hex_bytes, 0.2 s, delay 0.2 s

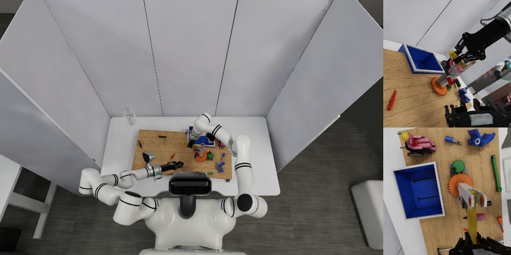R 8 1254 579, -22 97 6, -19 2 -98, 13. L -44 1277 463, 84 37 39, 53 -70 -48, 22. Camera 1510, 2 87 48, 100 -2 0

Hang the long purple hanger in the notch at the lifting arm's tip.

80A8817FA7AB7FD677FFF800800800800800800A5C
